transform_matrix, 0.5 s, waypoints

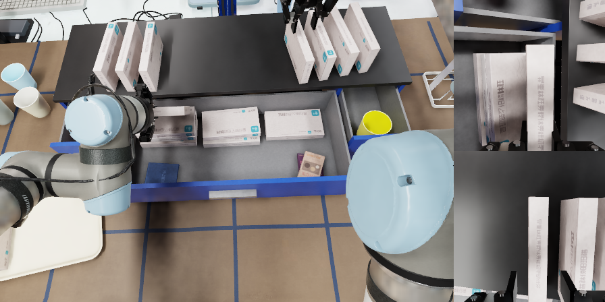R 749 -195 271, 0 0 -100, 16 -99 0, 45. L 579 191 183, 56 -1 -83, 83 -1 56, 21. Camera 177 -20 808, 41 4 -91, -2 -100 -5
right matrix: 0.988 0.156 0.000 0.749 0.156 -0.988 -0.002 -0.195 -0.001 0.001 -1.000 0.271; gripper: 0.045
left matrix: 0.013 0.827 0.562 0.579 1.000 -0.012 -0.006 0.191 0.002 0.562 -0.827 0.183; gripper: 0.021

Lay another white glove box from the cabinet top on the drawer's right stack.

right matrix: 0.987 0.162 0.001 0.751 0.162 -0.987 -0.003 -0.195 0.000 0.003 -1.000 0.271
left matrix: 0.011 0.824 0.566 0.582 1.000 -0.011 -0.004 0.187 0.003 0.566 -0.824 0.180; gripper: 0.010
